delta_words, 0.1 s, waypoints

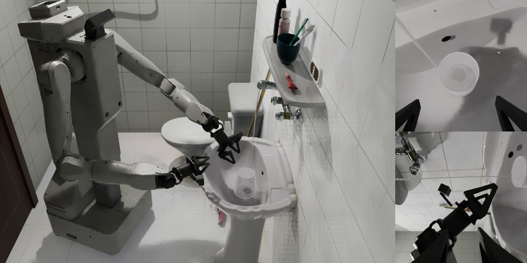R 43 1091 1354, 85 -5 52, 2 100 6, 33. L 187 1156 1472, 60 76 -24, -38 0 -93, 89. Camera 1368, 0 56 83, 100 0 0

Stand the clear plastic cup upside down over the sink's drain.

done
